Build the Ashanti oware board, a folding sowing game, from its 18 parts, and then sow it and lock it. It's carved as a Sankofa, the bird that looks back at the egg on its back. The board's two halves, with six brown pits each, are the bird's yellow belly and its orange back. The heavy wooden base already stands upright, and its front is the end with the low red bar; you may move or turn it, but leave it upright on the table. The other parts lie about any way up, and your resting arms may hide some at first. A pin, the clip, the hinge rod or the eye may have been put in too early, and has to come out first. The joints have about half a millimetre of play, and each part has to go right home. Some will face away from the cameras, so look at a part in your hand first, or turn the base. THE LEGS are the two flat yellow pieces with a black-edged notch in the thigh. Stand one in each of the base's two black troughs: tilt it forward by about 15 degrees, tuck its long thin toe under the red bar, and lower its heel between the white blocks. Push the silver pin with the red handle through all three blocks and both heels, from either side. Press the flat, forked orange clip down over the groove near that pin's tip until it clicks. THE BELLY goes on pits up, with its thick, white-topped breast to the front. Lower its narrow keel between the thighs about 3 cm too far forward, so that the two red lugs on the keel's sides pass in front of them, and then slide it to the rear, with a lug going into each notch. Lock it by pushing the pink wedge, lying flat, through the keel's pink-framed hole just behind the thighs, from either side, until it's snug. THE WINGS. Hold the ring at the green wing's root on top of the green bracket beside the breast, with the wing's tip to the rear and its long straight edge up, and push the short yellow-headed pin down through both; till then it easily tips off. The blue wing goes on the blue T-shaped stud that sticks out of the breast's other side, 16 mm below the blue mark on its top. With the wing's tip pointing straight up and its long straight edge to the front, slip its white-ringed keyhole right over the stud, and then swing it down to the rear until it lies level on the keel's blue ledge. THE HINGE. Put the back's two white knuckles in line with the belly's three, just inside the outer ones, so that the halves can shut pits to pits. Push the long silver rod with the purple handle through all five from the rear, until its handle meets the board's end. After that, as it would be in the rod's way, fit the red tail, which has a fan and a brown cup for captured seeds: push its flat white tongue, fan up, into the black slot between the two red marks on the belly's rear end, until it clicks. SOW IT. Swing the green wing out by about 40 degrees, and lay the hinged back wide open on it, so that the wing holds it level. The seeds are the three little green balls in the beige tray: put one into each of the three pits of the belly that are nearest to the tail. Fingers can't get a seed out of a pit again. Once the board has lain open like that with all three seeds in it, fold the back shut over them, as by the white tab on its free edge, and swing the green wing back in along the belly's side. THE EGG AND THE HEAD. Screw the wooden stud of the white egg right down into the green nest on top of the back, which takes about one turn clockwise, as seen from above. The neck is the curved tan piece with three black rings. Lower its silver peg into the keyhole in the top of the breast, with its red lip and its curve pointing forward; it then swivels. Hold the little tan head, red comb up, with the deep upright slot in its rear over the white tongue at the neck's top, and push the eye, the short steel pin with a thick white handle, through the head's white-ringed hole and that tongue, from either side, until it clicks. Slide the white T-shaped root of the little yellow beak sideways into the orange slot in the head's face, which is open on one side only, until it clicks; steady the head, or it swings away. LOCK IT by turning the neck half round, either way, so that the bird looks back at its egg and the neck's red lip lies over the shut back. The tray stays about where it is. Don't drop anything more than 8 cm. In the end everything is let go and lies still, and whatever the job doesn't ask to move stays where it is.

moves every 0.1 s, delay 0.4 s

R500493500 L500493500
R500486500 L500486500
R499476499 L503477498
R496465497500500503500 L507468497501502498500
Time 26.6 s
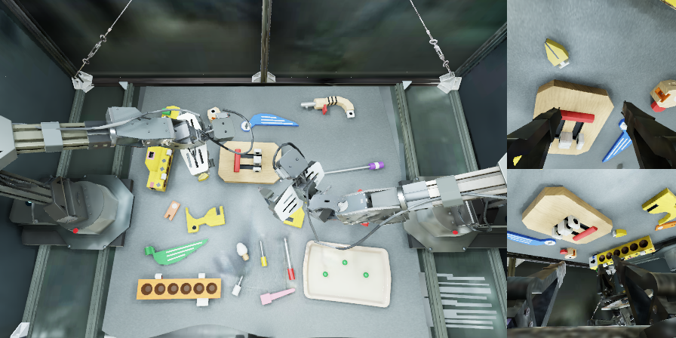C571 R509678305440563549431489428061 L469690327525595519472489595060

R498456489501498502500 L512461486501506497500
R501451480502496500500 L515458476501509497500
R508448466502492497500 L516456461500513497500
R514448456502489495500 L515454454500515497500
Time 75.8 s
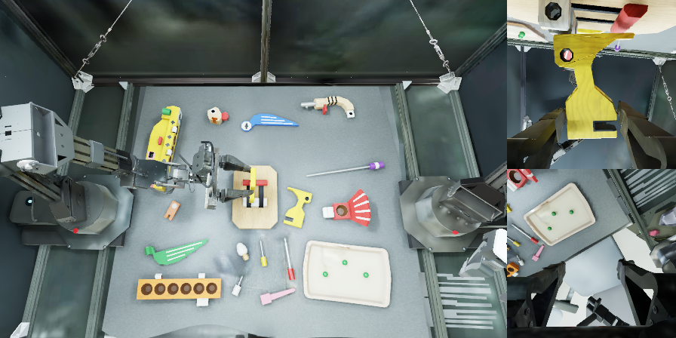C571 R593633245482595477580501440061 L500682304599517498501508600050

L491523496503499507490
L491523496503499507490
L491523497502499507490
L491524498501500508490
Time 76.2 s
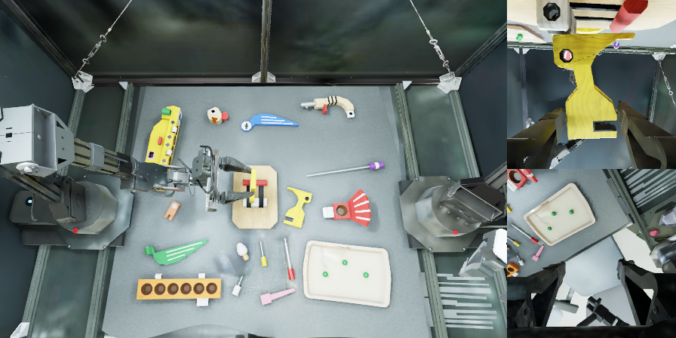C571 R593633245482595477580501440061 L501682303599516499500504600050

L490523499500500508490
L490523499500500508490
L491523499500500508490
L490524499500500508490
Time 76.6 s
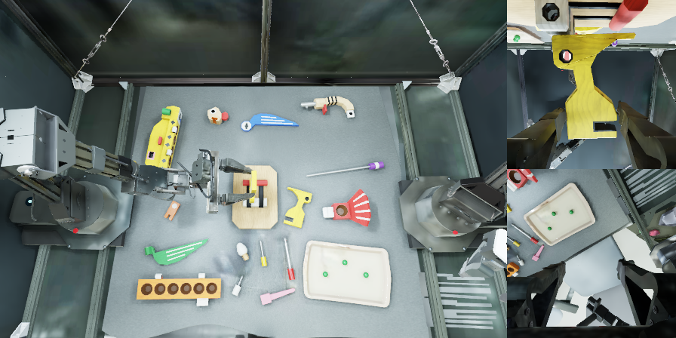C571 R593633245482595477580501440061 L501682302599515501499501600050

L490524498500500508490
L490523498500501508490
L491523499500501508490
L491523499500500508490
L490524498500500508490
L490523498500500508490
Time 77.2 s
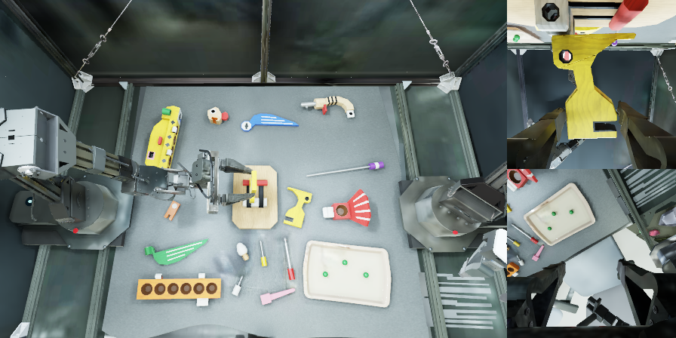C571 R593633245482595477580501440061 L501682302599515501499501600050

L491523499500501508490
L500500500500500500490
hold
hold
L499504500
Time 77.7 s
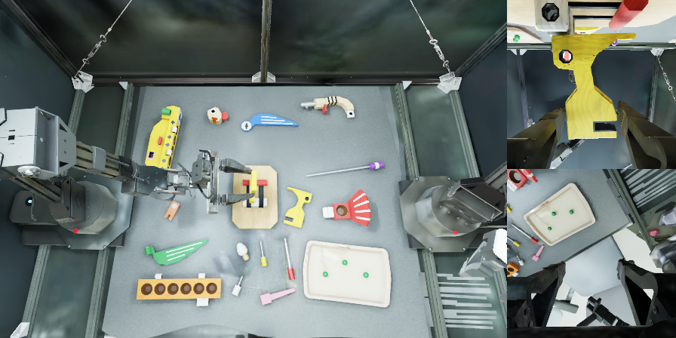C571 R593633245482595477580501440061 L501682302599514501499500600050

L498504500
L499503500
L499503500
L499503500
L499503500
L499502500498500501490
L498501500497500502490
L498501501496500503490
L498500500495501503490
L498499499495501502490
L498498499496501501490
L498497499496500501490
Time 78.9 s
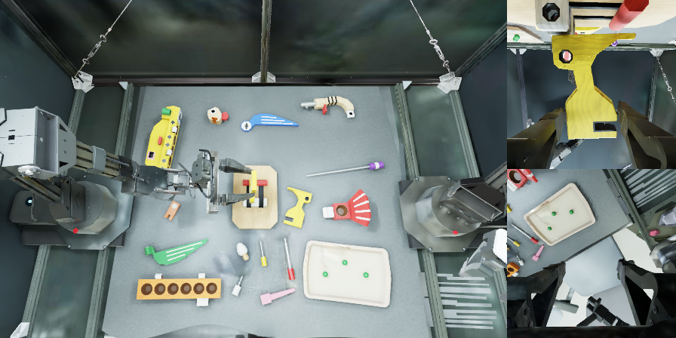C571 R593633245482595477580501440061 L501682303599516501498503600050

L498496500495500501490
L498496499495501501490
L498494499495501500490
L499490500495500499490
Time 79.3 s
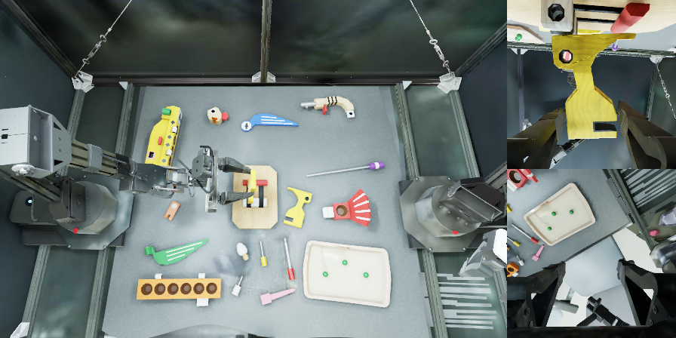C571 R593633245482595477580501440061 L500682303598518500498507600050

L499491500495500499490
L500489500495500499490
L500489500496501499490
L500489501496500499490
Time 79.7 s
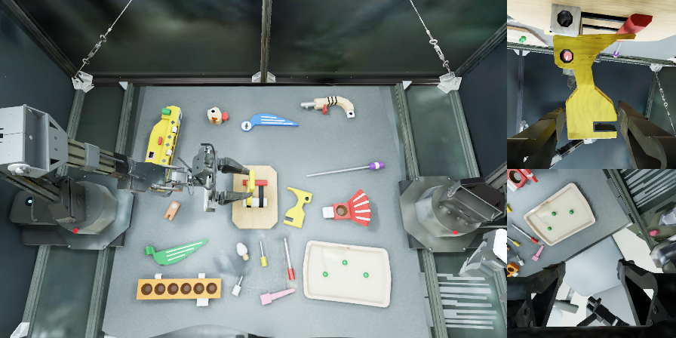C571 R593633245482595477580501440061 L499683303598521499498513599050

L500489501496500499490
L500488500495500498490
L500488500495501498490
L500488501496500498490
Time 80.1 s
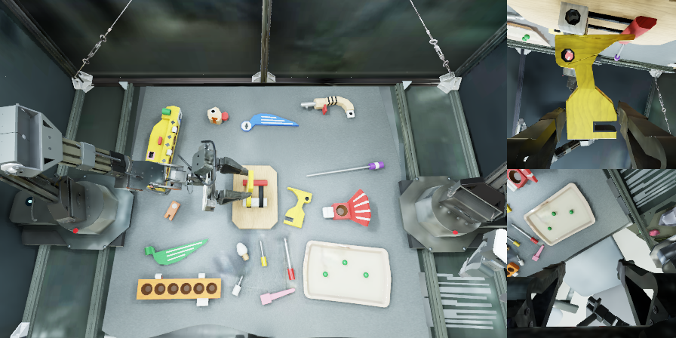C571 R593633245482595477580501440061 L498683302597523497498518598050

L500488502496500498490
L501487503496499498490
L501486504495499498490
L501487503496499498490
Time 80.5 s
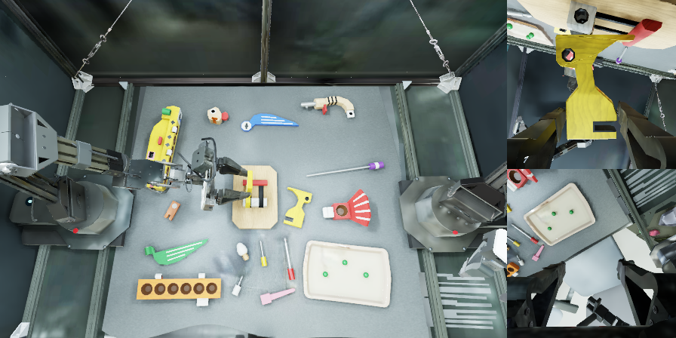C571 R593633245482595477580501440061 L498682302597525495499523597049

L502487505497499497490
L502490504498500497490
L502494504499500497490
L503495503499499496490
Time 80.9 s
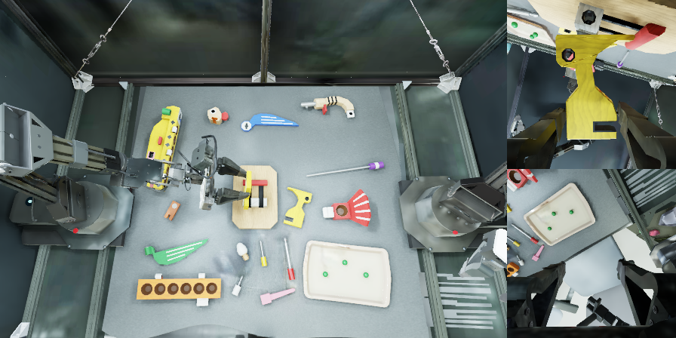C571 R593633245482595477580501440061 L497682302596527494498528596049

L503495503499499497490
L503494502
L502494502
L502495502
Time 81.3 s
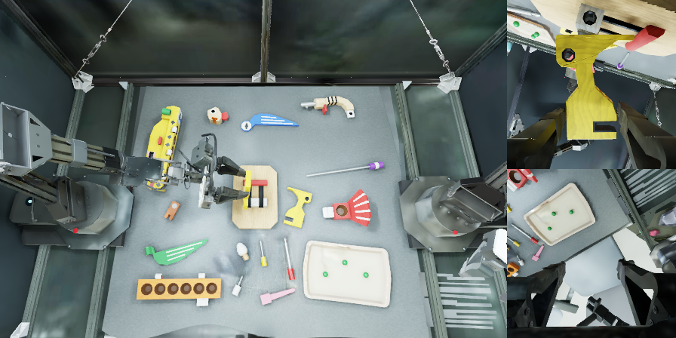C571 R593633245482595477580501440061 L497682302596526493498530595049

L502495502
L502494502
L502495502
L502495502
L502494502
L502495502
L502495501
L501496500
L501497500
L501497500
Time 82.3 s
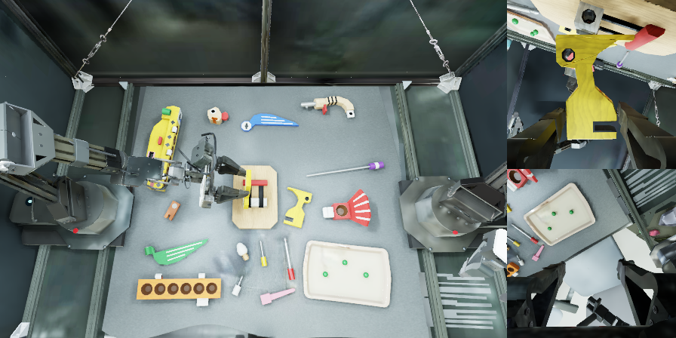C571 R593633245482595477580501440061 L497682302597525494498530595049

hold
hold
hold
hold
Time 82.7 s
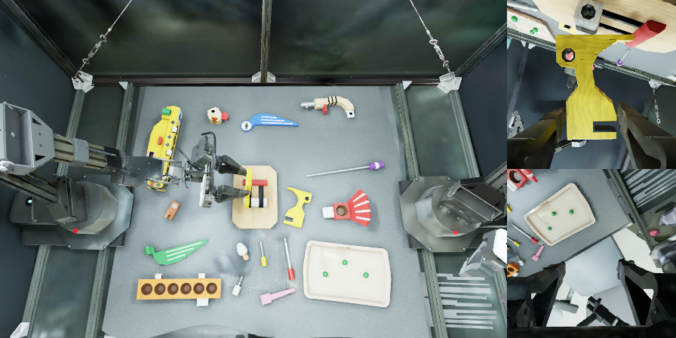C571 R593633245482595477580501440061 L498681303597525494498530595049

hold
L500500499500500498490
L500499499500500497490
L499501500501499497490
L498505500
L497507498501499499490
L497508497500500499490
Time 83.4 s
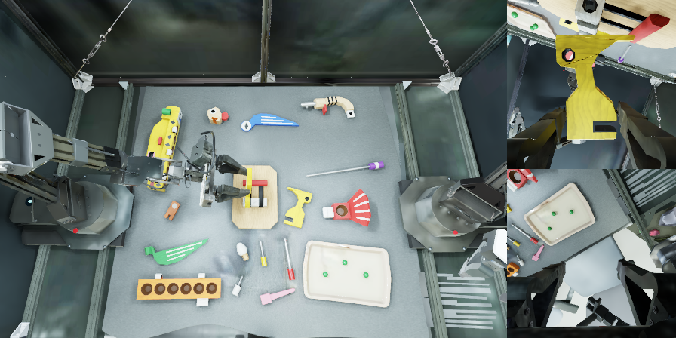C571 R593633245482595477580501440061 L498679303598521494499530595049

L497508497
L496509496
L495510496
L496509496
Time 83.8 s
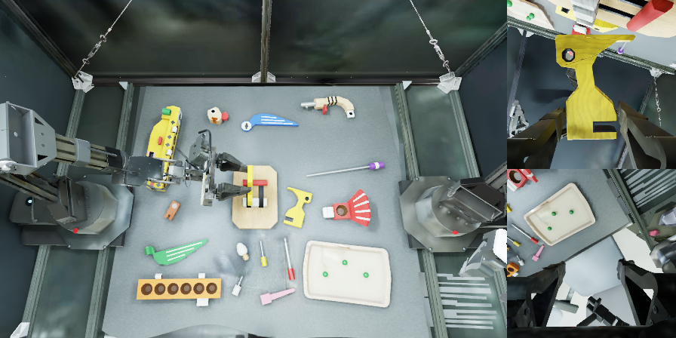C571 R593633245482595477580501440061 L499678304599517496499529596049

L496509497
L497507497
L498505497
L499502498
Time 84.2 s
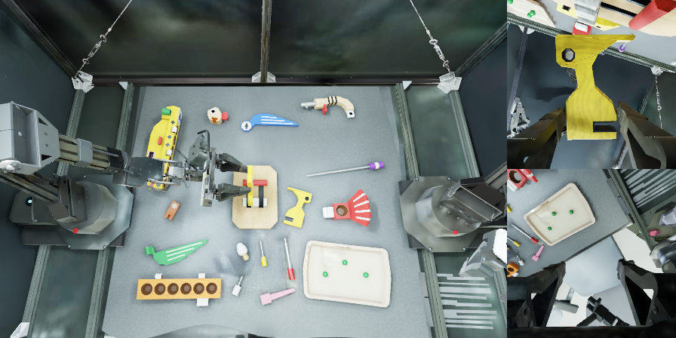C571 R593633245482595477580501440061 L498678303599516496499530595049

hold
hold
hold
L499504500
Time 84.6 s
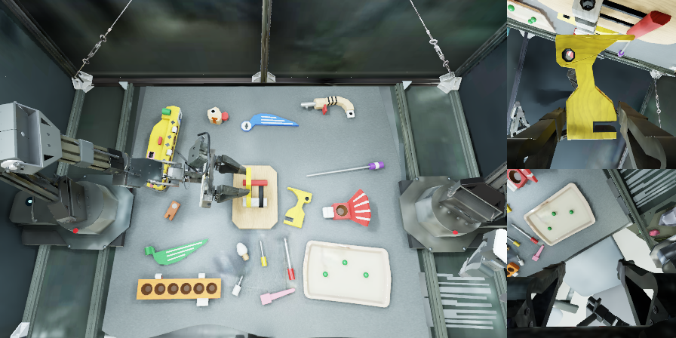C571 R593633245482595477580501440061 L498680303598518495499530595049

L499506500501500499490
L498506500
L500504500
L502504501
L501507501
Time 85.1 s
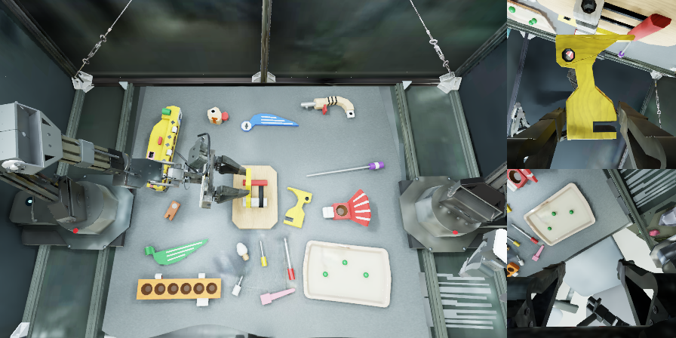C571 R593633245482595477580501440061 L497681303598518495499529596049

L501507501
L501505501
hold
hold
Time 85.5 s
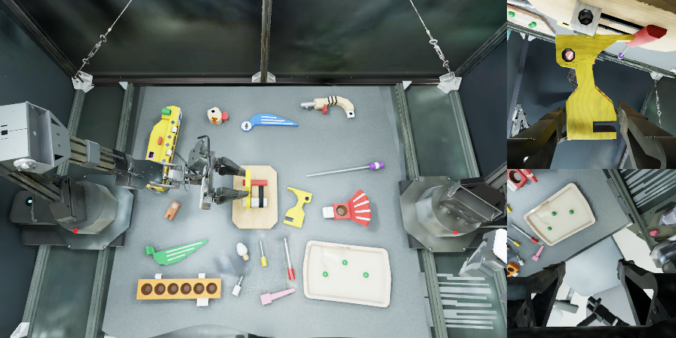C571 R593633245482595477580501440061 L497683302598517495499529596049

hold
hold
L501505501
L501510500
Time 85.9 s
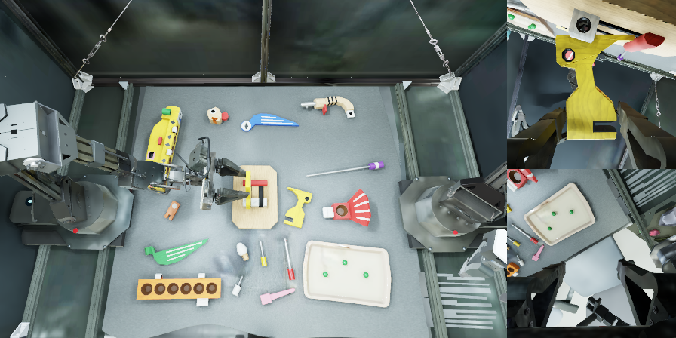C571 R593633245482595477580501440061 L497684302598517495500529596049

L500509501501500500490
L501505503502500500490
L501503505503499500490
L501503506503499500490
L501503508504499500490
L500503510505499501490
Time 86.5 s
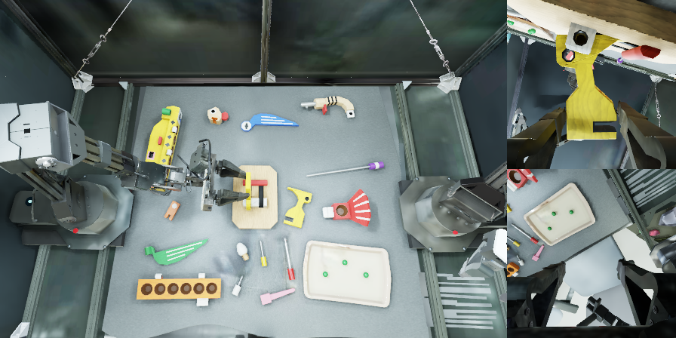C571 R593633245482595477580501440061 L497687302598517495500528596049

L500502512505498501490
L499502513505498501490
L499501516505498501490
L499500517505497501490
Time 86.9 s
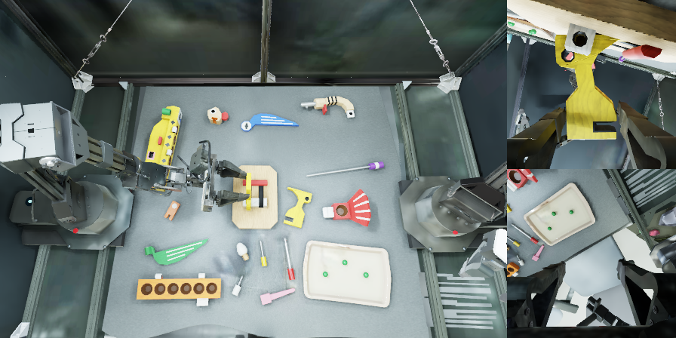C571 R593633245482595477580501440061 L498687302598516494502526597049

L499501519505497501490
L499502520505496501490
L499503519505495501490
L499503519505495501490
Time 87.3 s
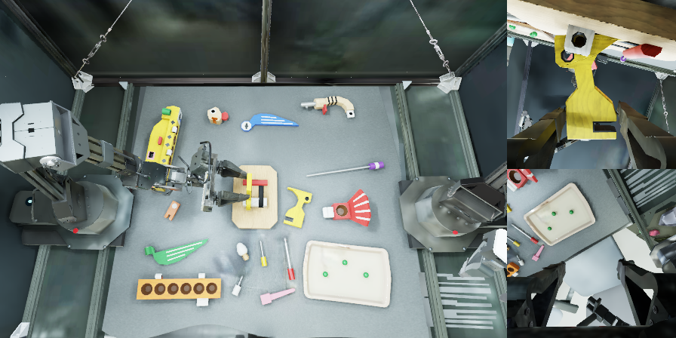C571 R593633245482595477580501440061 L498687302598517493503523597049

L499502518505495500490
L499499513503496500490
L499500511503496500490
L499501509503496500490
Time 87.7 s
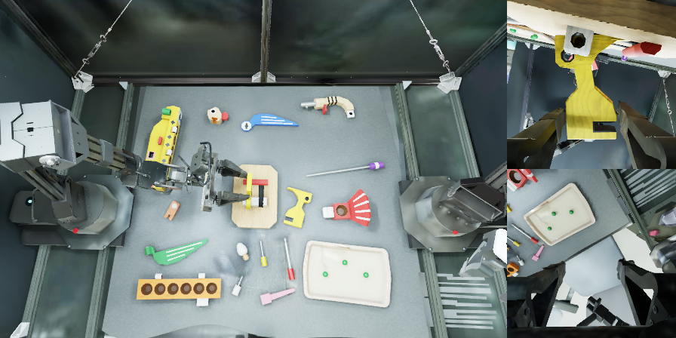C571 R593633245482595477580501440061 L498687303598517494503518598049

L499502509503496500490
L499503509502496500490
L499502508502496500490
L499501506503497501490
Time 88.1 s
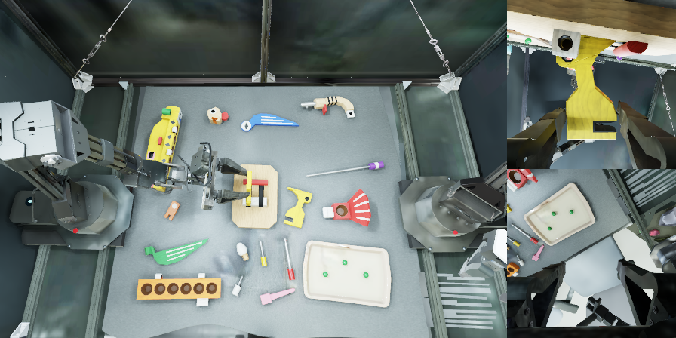C571 R593633245482595477580501440061 L498687303598517495503514599049

L498501505503497501490
L498500505503497500490
L498501504503497500490
L498503504503497500490
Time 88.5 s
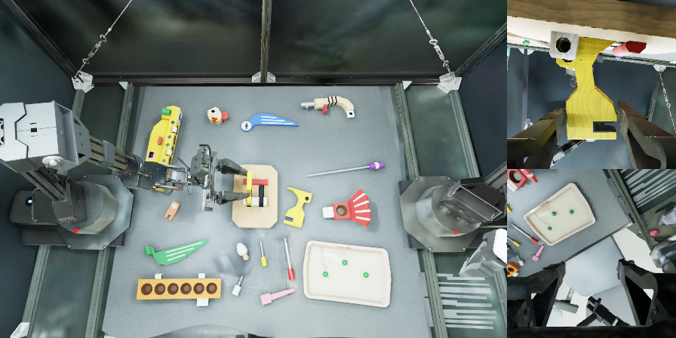C571 R593633245482595477580501440061 L498688303598517496502512599049

L498504502503498500490
L499504501503498501490
L498504501504498501490
L499504500504498501490
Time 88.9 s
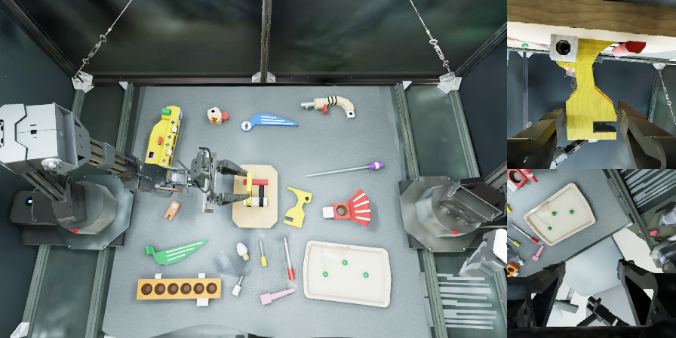C571 R593633245482595477580501440061 L498688303598517497501508600049

L498505500503498501490
L498505499503498501490
L498505499
L498504501
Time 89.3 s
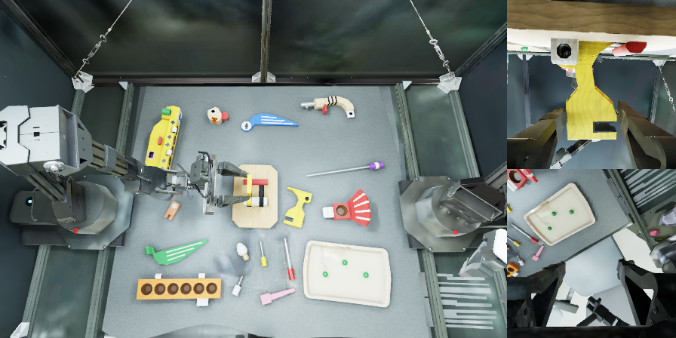C571 R593633245482595477580501440061 L498688302599517498501503600049

L498504502
L498503502
L498503501
L498503502
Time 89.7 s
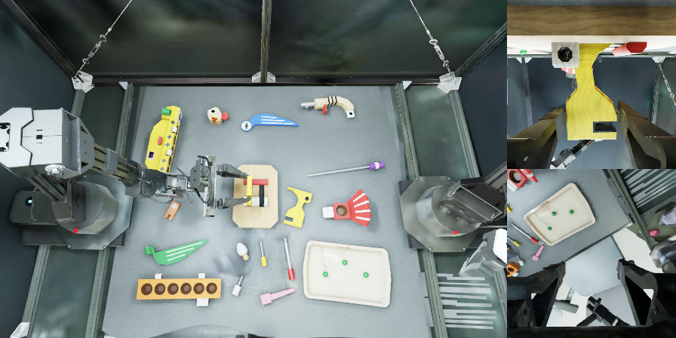C571 R593633245482595477580501440061 L498689301599516500500500600049

L498503502
L499502501
L499502501
L499502502
L499502501
L498502502
L498502502
L499502501
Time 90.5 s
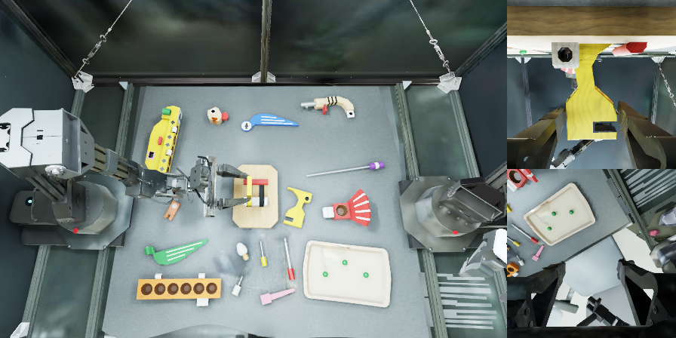C571 R593633245482595477580501440061 L498689301599516500500500600049

L499502501
L499501502
L499502502
L499502501500500501514
L499502501500500501511
L499501501500500500510
L501495499
L502495498
L502496498
L501498499
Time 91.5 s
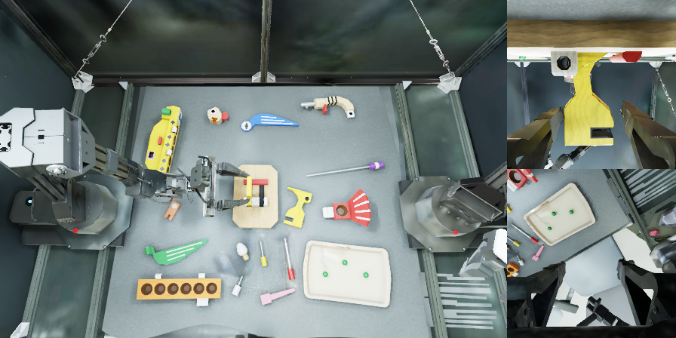C571 R593633245482595477580501440061 L497691302598519501499500600059

L497497498
L493497497
L489496498
L488494498
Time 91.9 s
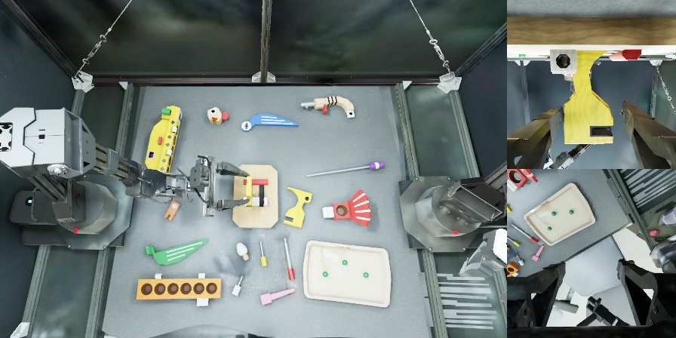C571 R593633245482595477580501440061 L497690302598518501499500600060

L489493500
L493494500
L495494501
L494495500
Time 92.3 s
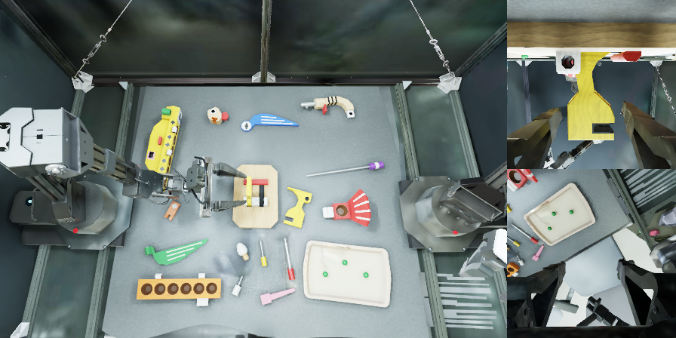C571 R593633245482595477580501440061 L494690301598518500500500600060

L493495501
L492495500
L493494501
L496495500
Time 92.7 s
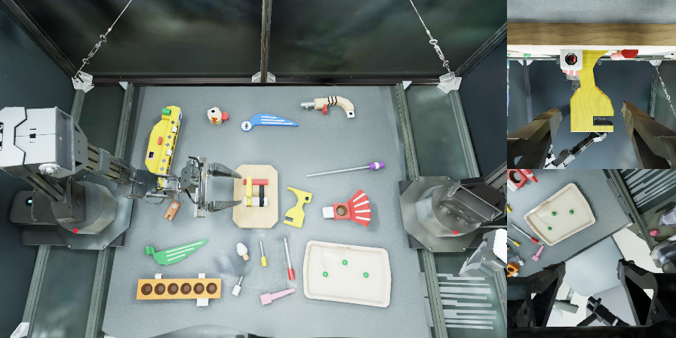C571 R593633245482595477580501440061 L492690301598518500500501600060

L498496501
L499497500
L500497500
L500498500
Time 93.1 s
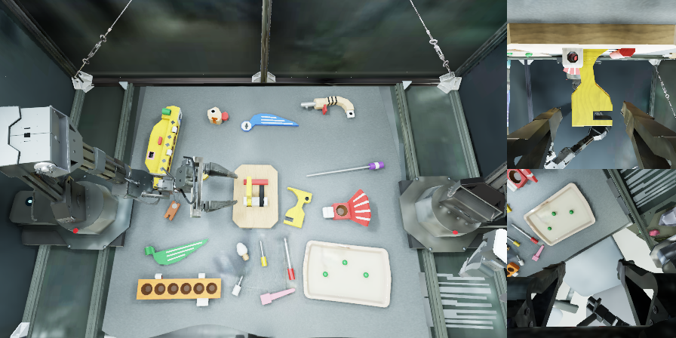C571 R593633245482595477580501440061 L489689301598518500500500600060

L500498500
L500498500
L501497500
hold
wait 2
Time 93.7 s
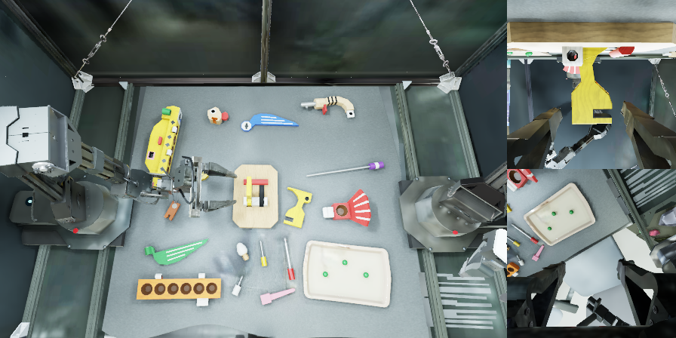C571 R593633245482595477580501440061 L489688301598517500500500600060

hold
L500493499499500500500
L499485497497501499500
R496495500501499500500 L502475491495505497500
R493489500 L504469486494507495500
R485490499503499500500 L506466483494509494500
